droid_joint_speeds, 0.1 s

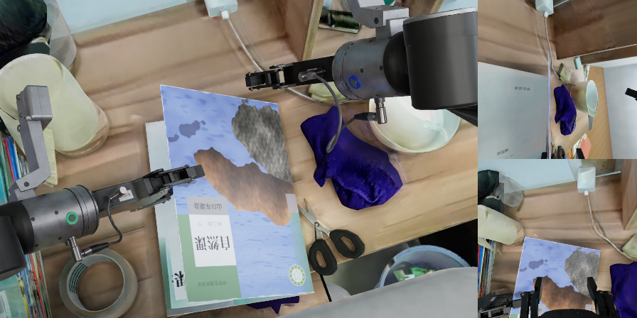R joints 30 45 -33 -126 133 34 -80, 409 -98 230, 46 34 -82, 2 -93 -37, 60. L joints -16 53 40 -109 -124 43 18, 348 45 140, 16 -82 -54, -7 -56 83, 39. Camera 111 48 865, 32 -10 -94, -31 -95 0

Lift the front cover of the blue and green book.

[0.32, 0.05, -0.30, 0.08, 0.25, -0.25, 0.09, 0.15, -0.30, -0.31, 0.15, -0.62, -0.50, -0.56, 1.13, 0.44]
